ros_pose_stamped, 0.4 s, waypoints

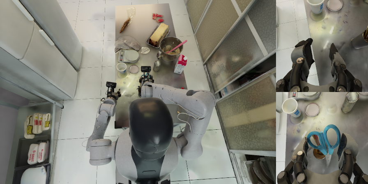R 508 -50 261, 78 1 -63, -4 -100 -6, 69. L 442 185 207, 81 -17 -56, -21 -98 0, 34. Camera 13 34 1182, 38 -2 -93, -6 -100 -1
right_pose: {position: {x: 0.5082, y: -0.0500, z: 0.2607}, orientation: {x: -0.903, y: 0.030, z: -0.429, w: 0.021}}
right_gripper: {position: 0.0693}
left_pose: {position: {x: 0.4424, y: 0.1852, z: 0.2068}, orientation: {x: 0.879, y: -0.092, z: 0.466, w: 0.047}}
left_gripper: {position: 0.0337}

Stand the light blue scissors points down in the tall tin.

right_pose: {position: {x: 0.5174, y: -0.0272, z: 0.2692}, orientation: {x: -0.869, y: -0.005, z: -0.493, w: 0.023}}
right_gripper: {position: 0.0280}
left_pose: {position: {x: 0.4423, y: 0.1851, z: 0.2067}, orientation: {x: 0.879, y: -0.092, z: 0.466, w: 0.047}}
left_gripper: {position: 0.0352}
